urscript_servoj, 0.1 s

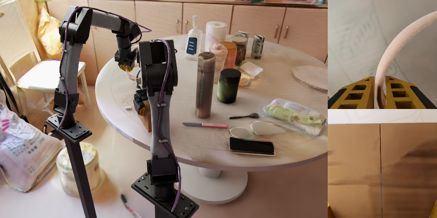R joints 49 105 80 -62 -1 -17, 226 3 85, 2 4 -100, 91 -41 1, 72. L joints 8 112 88 -56 -4 -17, 403 331 86, 17 9 -98, 43 -90 -2, 9. Camera -427 -637 730, 61 54 -57, 66 -75 0
servoj([0.8531, 1.8406, 1.3961, -1.0824, -0.0092, -0.2962]) # right
rq_move(58) # right
servoj([0.1411, 1.9581, 1.5412, -0.9770, -0.0731, -0.2884]) # left
rq_move(230) # left

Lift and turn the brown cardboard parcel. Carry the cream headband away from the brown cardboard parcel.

servoj([0.8769, 1.8570, 1.4329, -1.1145, -0.0141, -0.3899]) # right
rq_move(102) # right
servoj([0.2181, 2.0124, 1.6637, -1.0663, -0.0379, -0.2316]) # left
rq_move(255) # left
